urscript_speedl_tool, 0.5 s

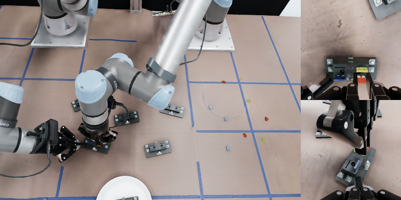R -205 778 251, 72 68 16, 22 0 -98, 0. L -137 758 256, -4 99 -15, 97 0 -25, 16. Camera 798, 5 86 50, 100 -6 0

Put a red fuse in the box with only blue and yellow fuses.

speedl(in_tool([0.000, 0.000, 0.000, 0.00, 0.00, 0.00]), a=5) # right
rq_move(254) # right
speedl(in_tool([0.001, 0.000, 0.000, 0.00, 0.00, 0.00]), a=5) # left
rq_move(164) # left
